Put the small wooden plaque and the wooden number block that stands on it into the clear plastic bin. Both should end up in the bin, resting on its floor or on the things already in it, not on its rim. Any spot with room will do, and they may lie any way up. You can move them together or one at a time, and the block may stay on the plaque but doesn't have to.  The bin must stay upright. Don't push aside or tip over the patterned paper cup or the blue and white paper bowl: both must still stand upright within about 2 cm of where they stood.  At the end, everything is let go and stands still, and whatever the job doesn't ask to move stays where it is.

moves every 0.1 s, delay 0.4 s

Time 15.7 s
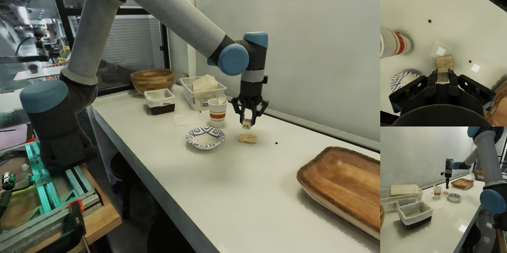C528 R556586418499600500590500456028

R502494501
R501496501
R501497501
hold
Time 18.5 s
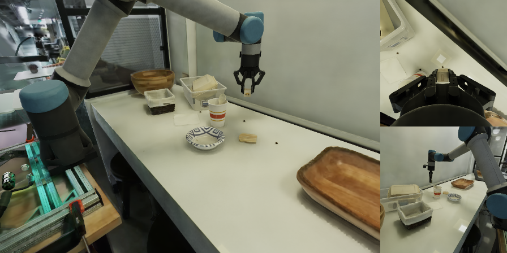C528 R566569472501600503598500479028

R469477593501489500490
R452470616502486500490
R433465631502483500490
R442472608502486500490
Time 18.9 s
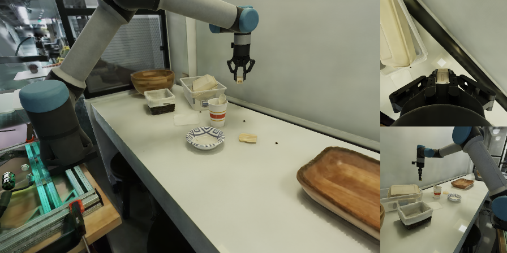C528 R562563496501600504599500489028

R427469616502485501490
R443479584501489501490
R431476589501488501490
R422475589501487501490
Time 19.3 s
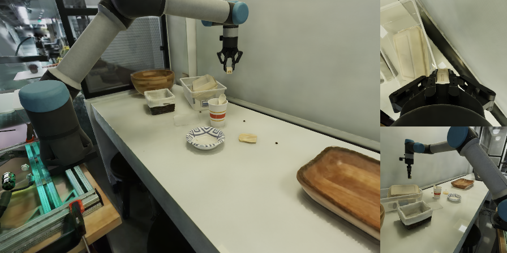C528 R549554527501600506600499502028

R417475587501487501490
R420478577501488500490
R436484559501491500490
R456490538501494500490
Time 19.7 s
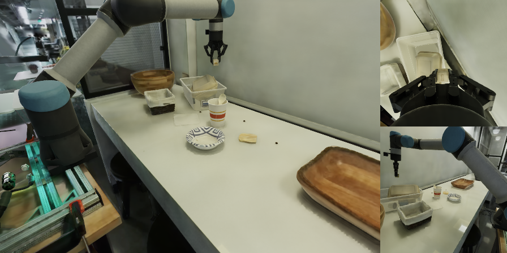C528 R534548549499600507599500512028

R474496522501496500490
R486499511
R493501506
R497502503
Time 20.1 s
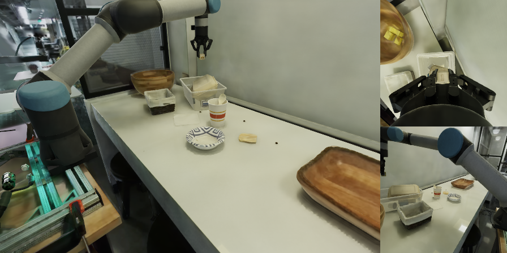C528 R517542565499600508598500521028

R498502502
R499502501
hold
hold
